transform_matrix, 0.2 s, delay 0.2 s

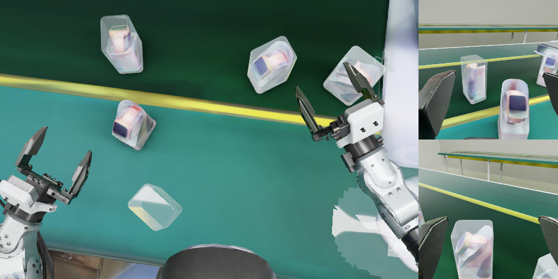R 358 -140 198, 87 49 0, 49 -87 -2, 81. L 239 271 186, 89 -44 10, -44 -90 1, 80. Camera 152 7 874, 15 5 -99, 5 -100 -4
right matrix: 0.006 0.494 0.870 0.358 -0.017 -0.869 0.494 -0.140 1.000 -0.017 0.003 0.198; gripper: 0.081
left matrix: -0.084 -0.441 0.893 0.239 0.054 -0.897 -0.438 0.271 0.995 0.011 0.099 0.186; gripper: 0.080

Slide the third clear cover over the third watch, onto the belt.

right matrix: 0.005 0.494 0.869 0.358 -0.018 -0.869 0.494 -0.140 1.000 -0.018 0.004 0.198; gripper: 0.082
left matrix: -0.083 -0.427 0.900 0.237 0.046 -0.904 -0.425 0.286 0.995 0.006 0.095 0.195; gripper: 0.082
